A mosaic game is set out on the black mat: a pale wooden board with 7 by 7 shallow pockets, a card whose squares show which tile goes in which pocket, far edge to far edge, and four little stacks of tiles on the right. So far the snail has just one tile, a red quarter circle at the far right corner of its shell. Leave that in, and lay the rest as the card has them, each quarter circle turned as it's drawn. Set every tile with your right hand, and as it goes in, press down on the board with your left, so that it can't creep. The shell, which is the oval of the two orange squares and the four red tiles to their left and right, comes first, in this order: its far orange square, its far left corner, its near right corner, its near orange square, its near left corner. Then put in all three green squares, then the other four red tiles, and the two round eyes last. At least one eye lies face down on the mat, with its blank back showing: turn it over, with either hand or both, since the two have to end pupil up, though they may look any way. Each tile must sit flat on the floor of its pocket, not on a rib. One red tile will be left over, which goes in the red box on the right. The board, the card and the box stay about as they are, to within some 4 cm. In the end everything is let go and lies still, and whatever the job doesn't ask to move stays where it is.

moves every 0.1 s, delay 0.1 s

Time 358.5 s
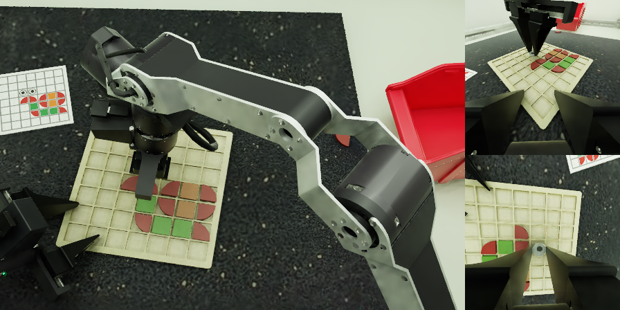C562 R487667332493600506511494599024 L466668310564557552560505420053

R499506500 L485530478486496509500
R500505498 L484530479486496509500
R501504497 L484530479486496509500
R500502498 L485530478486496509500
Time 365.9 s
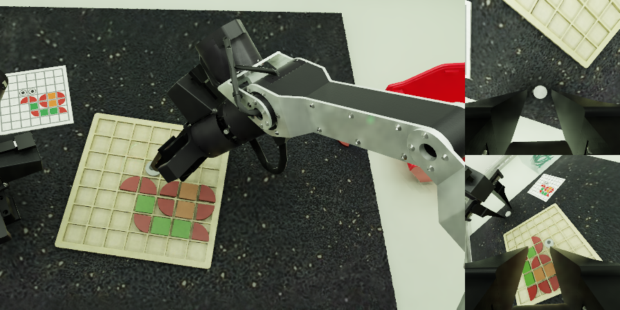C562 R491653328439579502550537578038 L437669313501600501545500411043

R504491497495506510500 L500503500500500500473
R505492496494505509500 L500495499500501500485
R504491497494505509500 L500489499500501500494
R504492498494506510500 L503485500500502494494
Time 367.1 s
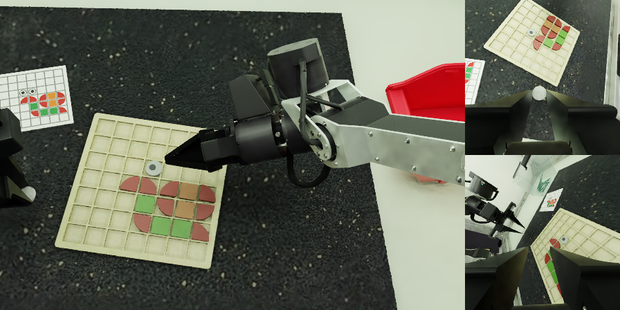C562 R495644324413550499543575550038 L450654313543590501531486406023

R506495495492503509500 L524480502504504482500
R506494495492503509500 L525482502504504481500
R506495496493503509500 L526483502504504482500
R507496495493503509500 L527485502505504482500
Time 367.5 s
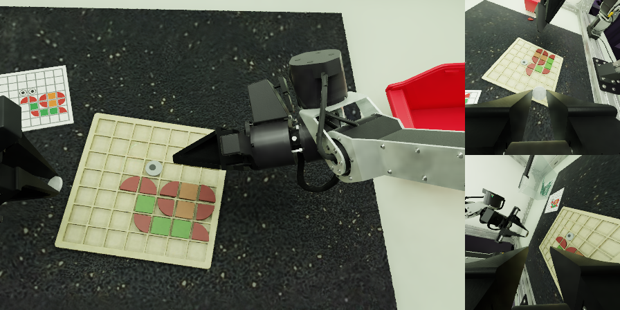C562 R498642322408539498535586538038 L460646314566575502522483404023

R507496495492502509500 L528486501505504482500
R506497494492502509500 L529488499504503482500
R506497495492502509500 L529489499504503482500
R506499494491501509500 L529491499505503481500
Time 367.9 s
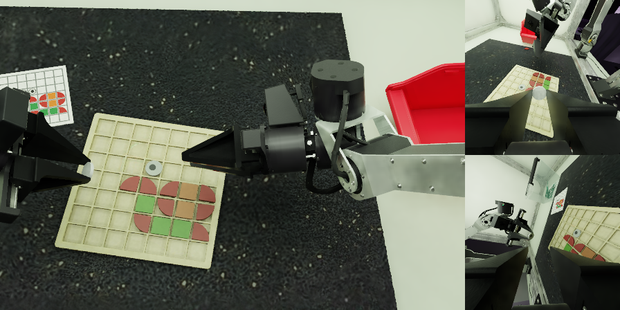C562 R500638321403526498524593527038 L471640316583556505514487402023

R507500494491501508500 L530492499505503481500
R506500494491501508500 L530495497504503482500
R506501493491501508500 L529497496504503483500
R504503495495500505500 L518500496503502490500
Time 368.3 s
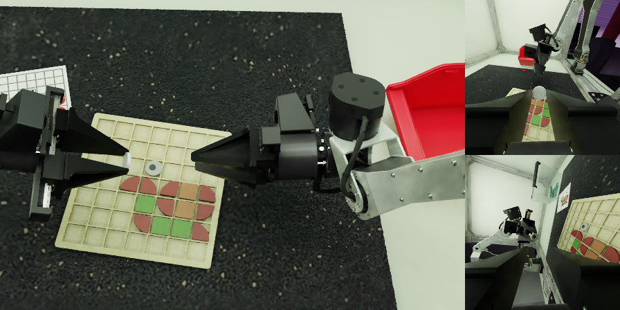C562 R502636319401513497513598515038 L483635318595532506509492401023

R503505496495500504500 L515503495503502491500
R501503497494500505500 L517501497503501489500
R501504497495500505500 L517503496503502490500
R501506497496499503500 L511506495501502494500
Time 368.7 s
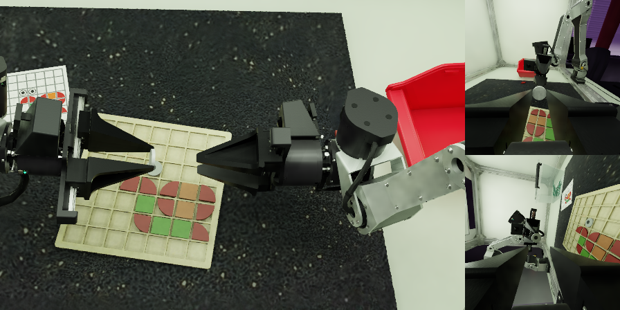C562 R503635318400506497505600508038 L490634318598517506507497400023

R497506498497499502500 L507506497501501494500
R493504499497500501500 L506504498501501494500
R491503499498500501500 L505505497501501494500
R491502499498499501500 L505505497501501494500
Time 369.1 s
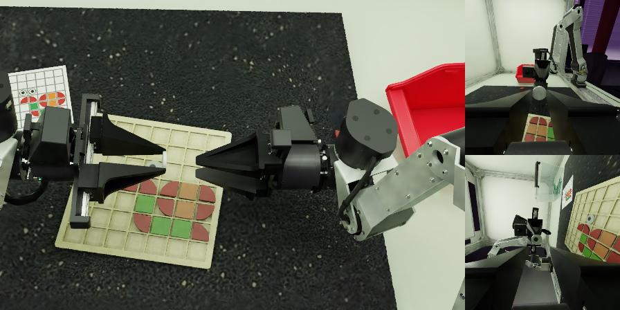C562 R502636317400503496502600503038 L493634318600508505506499400023

R491502499498499502500 L504505497501501495500
R490502500 L504506497501501495500
R492503500 L503504498501500496500
R495502500 L502504498
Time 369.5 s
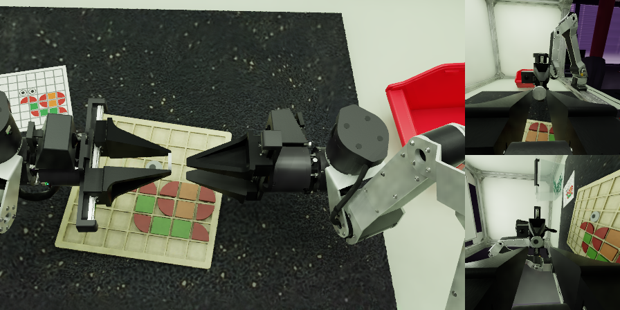C562 R499637316400501496501600501038 L495635317600500505505501400023

R498500501 L501502498
hold
hold
hold
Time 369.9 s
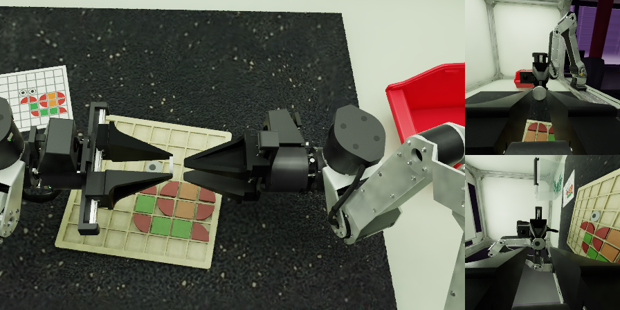C562 R499637317400501496501600501038 L495636317600499504504500400023

hold
hold
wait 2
R495500502
R491499504
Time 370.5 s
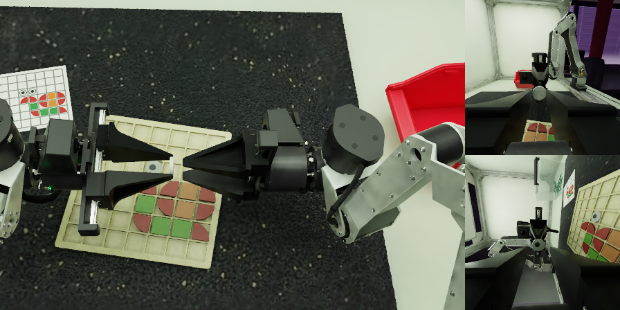C562 R498637317400501496501600501038 L495636317600499504504501400023

R490499503
R492499501
R495500500499500500478
R498500500499500500478
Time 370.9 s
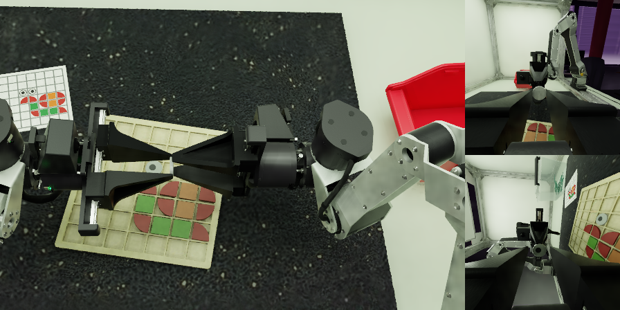C562 R495636318400501496500600501034 L495636317600499504504501400023

R500500500500500500488
R500500500500500500494
R500500500500500500493
R500500500500500500493
R500500500500500500504 L500500500500500500516
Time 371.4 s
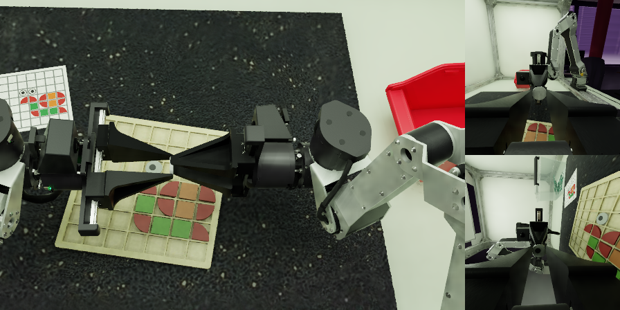C562 R495636318400501496501600501024 L495636317600499504504501400023

L500500500500500500516
L500500500500500500510
hold
hold
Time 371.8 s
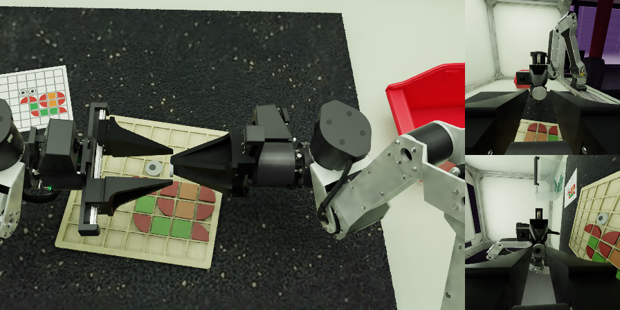C562 R495636318400501496501600501024 L495636317600499504504501400038

hold
R505500500 L493500500
R510500500 L486500500
R507502503500500494500 L482502499498498506500
R501504506499501487500 L481504498496496512500
R494501509499501484500 L478504494495494514506
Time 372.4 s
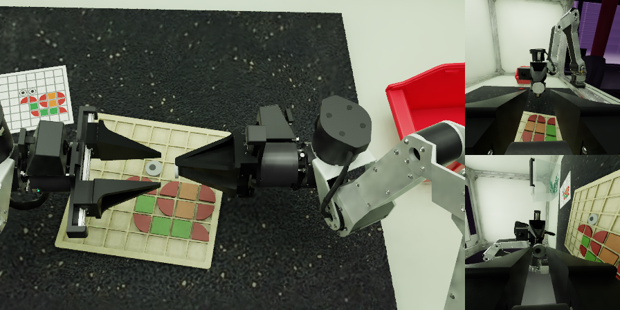C562 R496640318400508496508600499024 L491639316600505506506497400038

R490496513501501484500 L473506493496492516506
R487498512502500484500 L471512492495491517506
R486500512502500483500 L472515493496490516500
R486504511501501483500 L476518493496490515505
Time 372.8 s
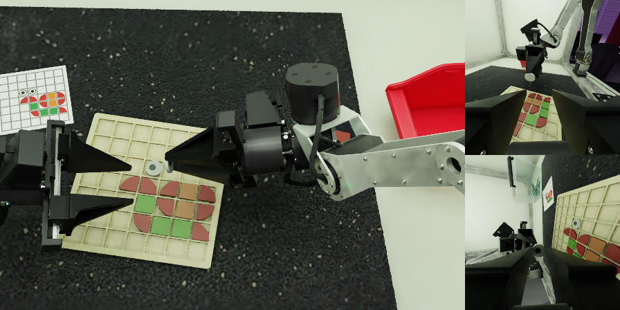C562 R493643322405532497532595497024 L481644313595527514517491402045

R486505511500501483500 L478521493496490515500
R487507509500501483500 L480524493496489514505
R487509509500501482490 L482526494497488514500
R487512508500501482504 L485528494498488514500
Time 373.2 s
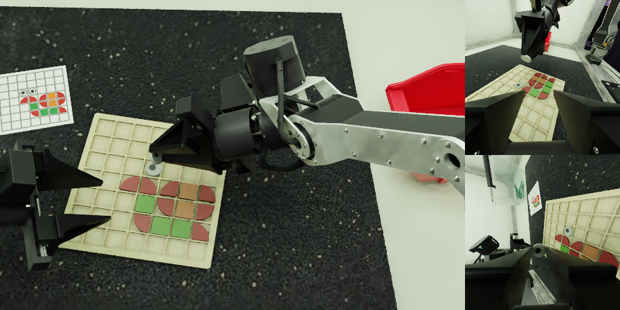C562 R489647327417555500555583497024 L473653311584548525534490406051

R487513508499501482500 L487527494498488513500
R487514508499501482500 L491522495499488512500
R488516508500501482500 L494518496499488512500
R489517507500501482500 L499513497500490510500
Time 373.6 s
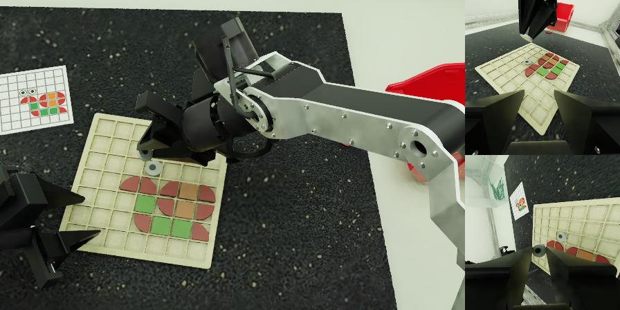C562 R485652330434575503575566495024 L467664309567564537552495415052

R489519505499501482500 L501511498501492508500
R490520505499501482500 L499511497501496504500
R490521505499502482500 L496513495
R492519504499502484500 L489519491
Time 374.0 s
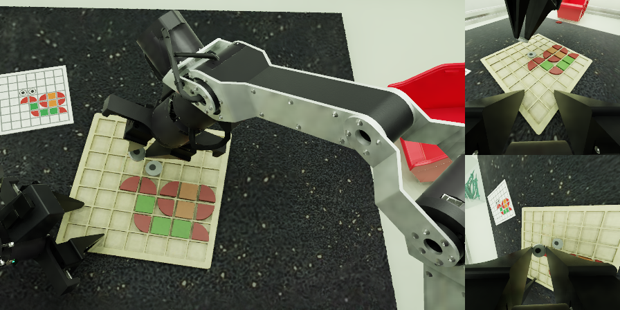C562 R482658333455589506589545493024 L467668309558568545560501420052

R494515502499501488500 L485521489
R496512501499501491500 L484523487497499501500
R498510501499501493500 L481527484495498504500
R498508501500500494500 L480530482492497506500
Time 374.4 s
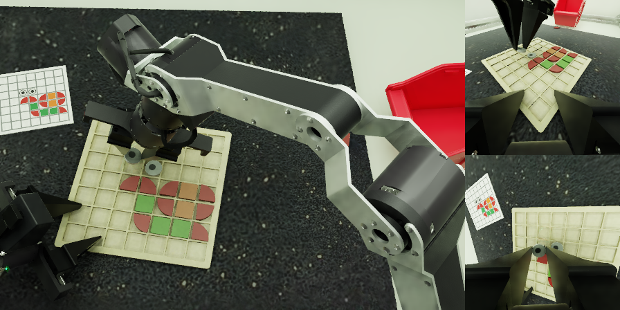C562 R480663334470595507595530491024 L467669309564561548558503419053

R499509501500501489500 L480530482490496508500
R499509501500502485500 L481529482489495510500
R496508500500501490500 L481529482488495510500
R496509499500500493500 L481529482488495510500
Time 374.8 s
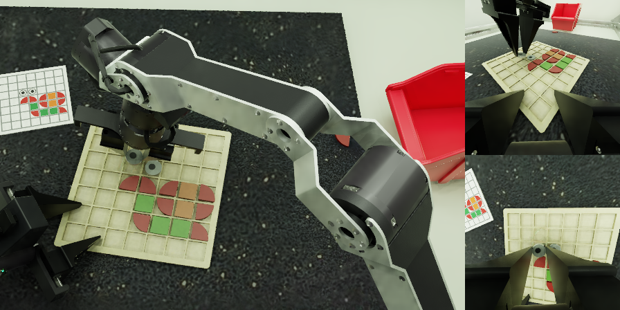C562 R480665334484598508598516489024 L466669310566558548557504418053

R501510500500501492500 L481529482488495510500
R500509500500501492500 L481529482488495510500
R500508498499501496500 L481529482488495510500
R501507497 L481529482488495510500
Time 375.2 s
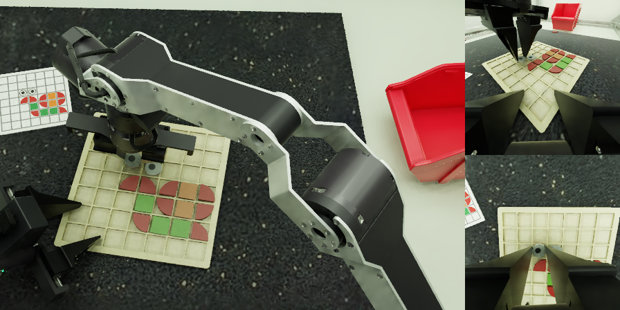C562 R480668334494599509599507488024 L466669310566558548557504418053

R502504498 L481529482488495510500
R502502499 L481529482488495510500
L481529482488495510500
L481529482488495510500
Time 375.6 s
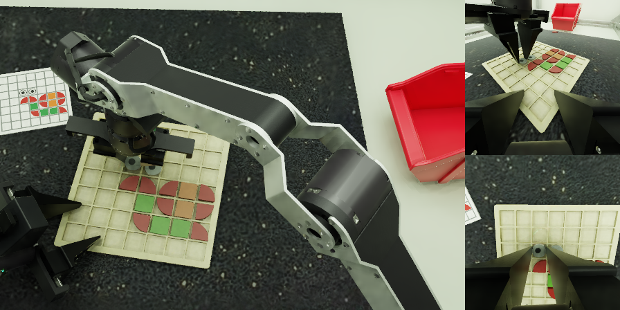C562 R480669334495599509599506487024 L466669310566558548557504418053

L481529482488495510500
L481529482488495510500
L481529482488495510500
L481529482488495510500
R502500499 L481529482488495510500
R502499498 L481529482488495510500
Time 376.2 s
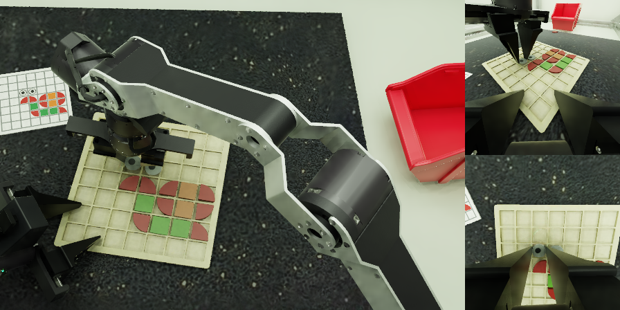C562 R480669334494599509599507487024 L466669310566558548557504418053

R502500497 L481529482488495510500
R501500495 L481529482488495510500
R502501496 L481529482488495510500
R502502497 L481529482488495510500
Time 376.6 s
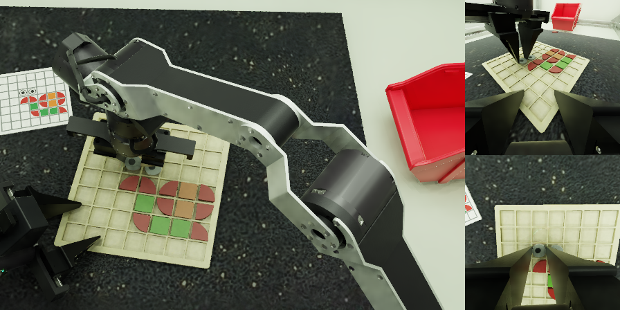C562 R480669333494599510599507487024 L466669310566558548557504418053

R501501498 L481529482488495510500
L481529482488495510500
L481529482488495510500
L481529482488495510500
L481529482488495510500
L481529482488495510500
L481529482488495510500
L481529482488495510500
R500500500500500500509 L481529482488495510500
R500501500 L481529482488495510500
R500501500500500500514 L481529482488495510500
